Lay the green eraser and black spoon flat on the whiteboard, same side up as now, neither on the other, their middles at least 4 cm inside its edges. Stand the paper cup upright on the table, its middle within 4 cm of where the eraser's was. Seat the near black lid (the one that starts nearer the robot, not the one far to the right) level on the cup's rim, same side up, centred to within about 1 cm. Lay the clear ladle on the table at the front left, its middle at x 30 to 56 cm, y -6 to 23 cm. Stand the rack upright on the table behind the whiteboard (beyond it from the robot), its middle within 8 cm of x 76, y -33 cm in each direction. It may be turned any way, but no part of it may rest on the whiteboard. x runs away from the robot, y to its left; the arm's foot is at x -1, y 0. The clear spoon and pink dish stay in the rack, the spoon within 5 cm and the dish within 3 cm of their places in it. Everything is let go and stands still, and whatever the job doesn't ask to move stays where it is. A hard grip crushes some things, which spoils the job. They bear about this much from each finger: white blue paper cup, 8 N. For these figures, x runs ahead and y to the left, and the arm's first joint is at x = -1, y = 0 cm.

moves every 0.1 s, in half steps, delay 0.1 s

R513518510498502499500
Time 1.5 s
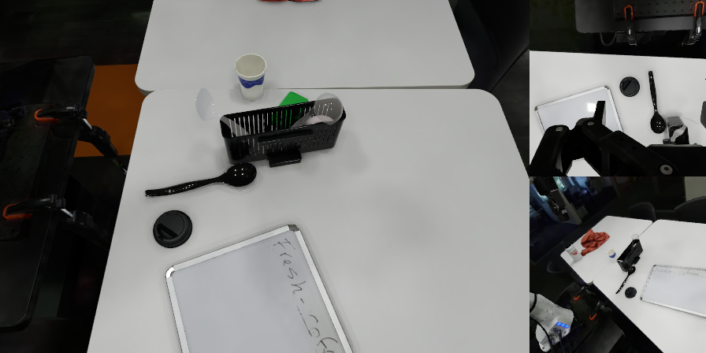C563 R438529326479596481495518598088e334467332

R523536520499504497500
R547570538494518490460
R566598553488532484460
R579622567483550477460
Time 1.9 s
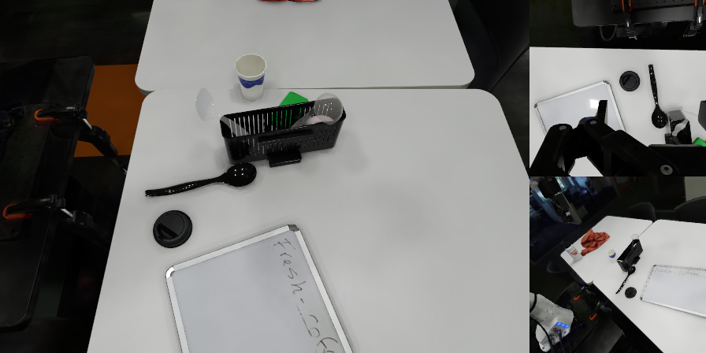C563 R442534329482596480500520598080e336466332

R587634574478564469460
R591640572475574463464
R593638564472580459473
R593638559472580459482
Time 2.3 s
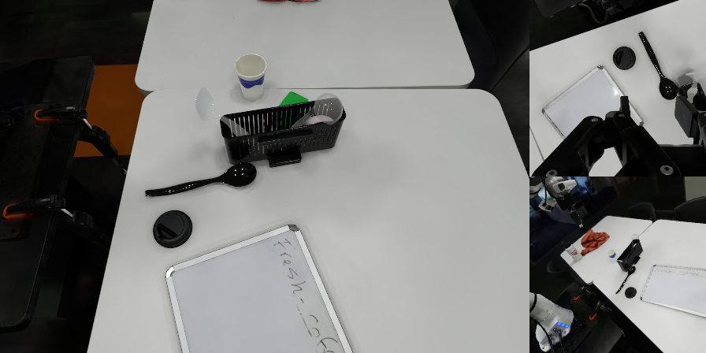C563 R455554341491596475534527590043e346466335

R595638556474576460492
R598638558479570460500
R602640560482566462500
R605640562486560464500
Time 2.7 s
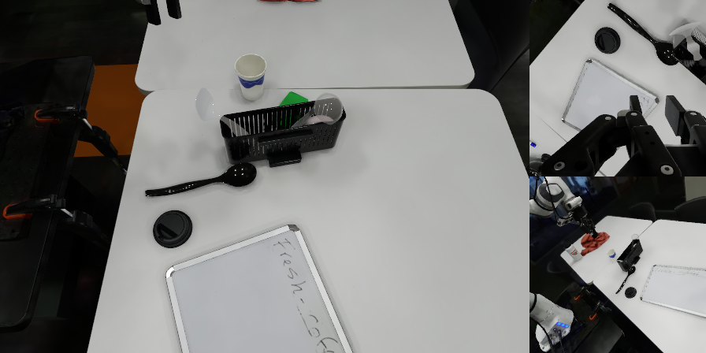C563 R467575350500593464570526567030e362467338

R610640566489556466500
R612642570491552467500
R614646571491550467500
R608642561492544470500
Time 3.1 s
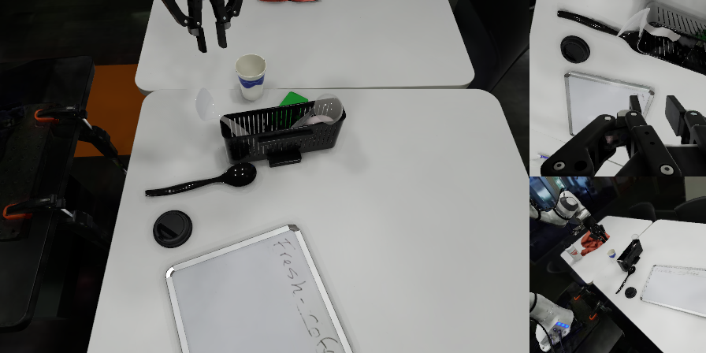C563 R480595359506590457589514543030e384474340

R603640549492540473500
R587622528493530480500
R575604514494524483500
R557578500495516488500
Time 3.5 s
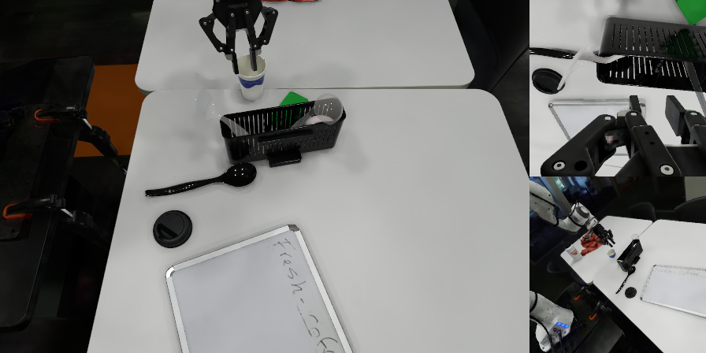C563 R490616366508588453597504525030e402486346

R546558491496510491500
R535540487497504494500
R527528488
R521518491
